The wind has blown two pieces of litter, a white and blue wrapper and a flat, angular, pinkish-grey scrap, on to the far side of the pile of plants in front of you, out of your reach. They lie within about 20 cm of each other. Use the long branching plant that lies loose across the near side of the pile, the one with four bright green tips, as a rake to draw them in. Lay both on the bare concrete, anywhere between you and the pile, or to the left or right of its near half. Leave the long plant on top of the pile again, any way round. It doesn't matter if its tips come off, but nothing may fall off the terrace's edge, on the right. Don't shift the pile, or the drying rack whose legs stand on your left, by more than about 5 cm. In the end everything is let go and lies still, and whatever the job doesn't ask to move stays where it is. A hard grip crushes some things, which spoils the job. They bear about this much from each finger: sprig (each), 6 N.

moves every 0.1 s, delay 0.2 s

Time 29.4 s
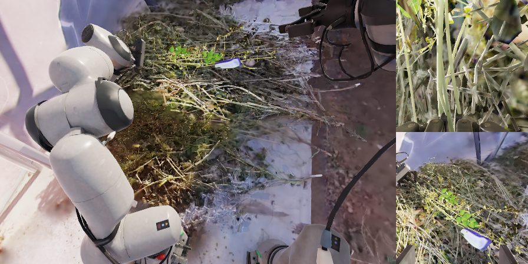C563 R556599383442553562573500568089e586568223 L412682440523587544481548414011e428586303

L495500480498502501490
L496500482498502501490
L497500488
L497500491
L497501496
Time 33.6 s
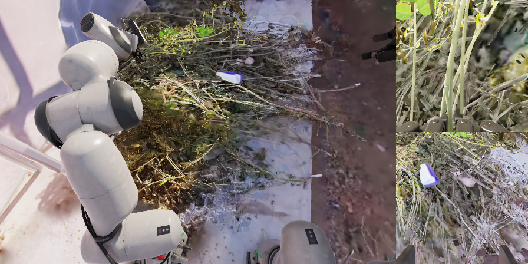C563 R626629382442566548564500577089e612590242 L413677448518586547547535419011e433589306

L498509500
L500505499
L500503499
L500502499
L500502499
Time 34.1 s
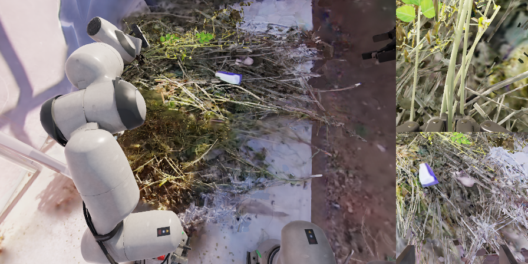C563 R626629382442566548563500577089e612591242 L413680448516587547547535419011e434590308

L500502499
L500502499
L500502499
L500502500
L499502500
L499502500
L500502500
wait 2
L500502500499499499540
L500502500499499499540
L500502500499499499540
L500498502500499500540
L502495503501499500540
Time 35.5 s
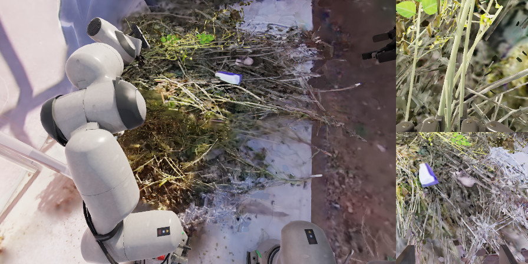C563 R626629382442566547563500577089e612591242 L412682447516588546548534419028e434590308

L501497501500500500540
L500500499500500500540
L500499500500500500535
L501499500500500500526
L501499500500500500517
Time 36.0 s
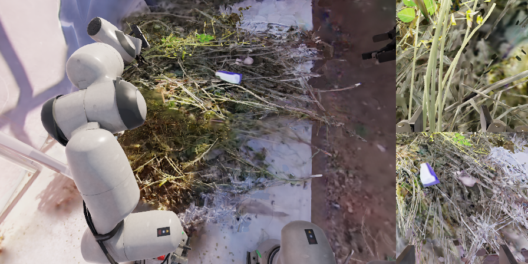C563 R626629382442566547563500577089e612591242 L412681448515587546548534419072e434590308

L500500500500500500508
hold
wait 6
L500496498
L499491495
L497481489
